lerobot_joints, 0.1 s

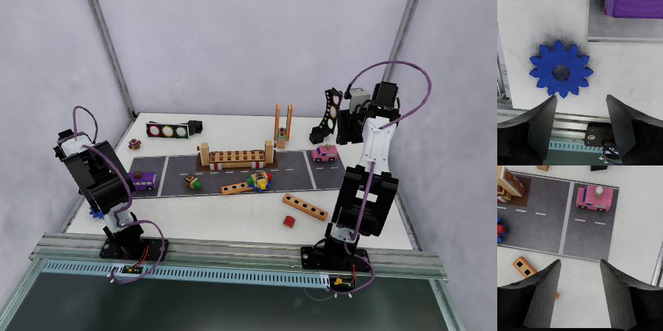R joints -20 63 66 -47 -27 -23, 291 -340 240, 76 22 -62, 27 -96 -1, 48. L joints 45 65 44 -53 11 35, 151 438 80, 33 5 -94, 14 -99 0, 60. Camera -459 -83 819, 72 5 -69, 6 -100 -1
{"right_j1.pos": -19.9, "right_j2.pos": 62.7, "right_j3.pos": 66.2, "right_j4.pos": -47.0, "right_j5.pos": -27.4, "right_j6.pos": -23.0, "right_grip.pos": 55, "left_j1.pos": 45.0, "left_j2.pos": 65.4, "left_j3.pos": 44.3, "left_j4.pos": -53.0, "left_j5.pos": 11.4, "left_j6.pos": 35.4, "left_grip.pos": 69}

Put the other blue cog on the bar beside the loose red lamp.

{"right_j1.pos": -19.9, "right_j2.pos": 62.7, "right_j3.pos": 66.2, "right_j4.pos": -47.0, "right_j5.pos": -27.3, "right_j6.pos": -23.0, "right_grip.pos": 54, "left_j1.pos": 45.0, "left_j2.pos": 65.6, "left_j3.pos": 44.0, "left_j4.pos": -52.6, "left_j5.pos": 11.6, "left_j6.pos": 35.9, "left_grip.pos": 68}
